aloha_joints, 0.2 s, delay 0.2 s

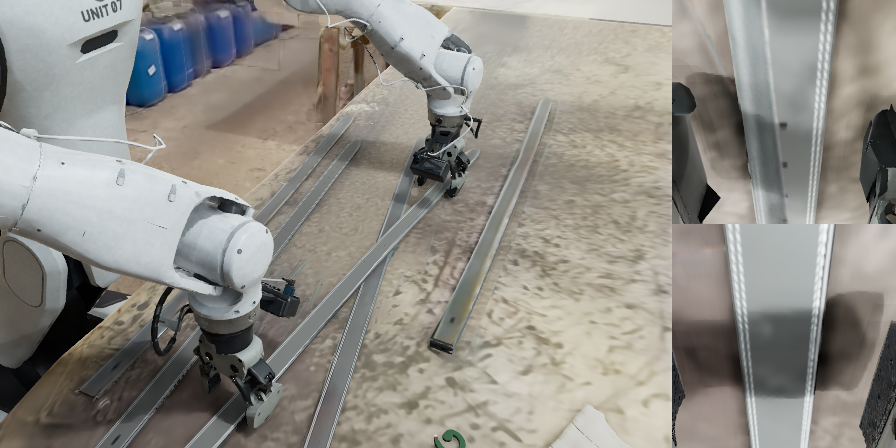R joints 8 -60 -36 -82 -17 -26 52, 431 -189 10, 0 -1 -100, 100 -8 1, 81. L joints -3 -70 96 -33 35 -41 37, 498 465 12, 0 0 -100, -99 10 0, 64. Camera 759 -579 606, -36 75 -55, 90 43 0
[-0.051, -1.224, 1.684, -0.569, 0.616, -0.722, 0.638, 0.54, 0.135, -1.040, -0.625, -1.433, -0.302, -0.456, 0.902, 0.67]

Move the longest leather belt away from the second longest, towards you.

[-0.060, -1.224, 1.685, -0.583, 0.620, -0.714, 0.638, 0.38, 0.139, -1.043, -0.622, -1.427, -0.290, -0.462, 0.903, 0.51]
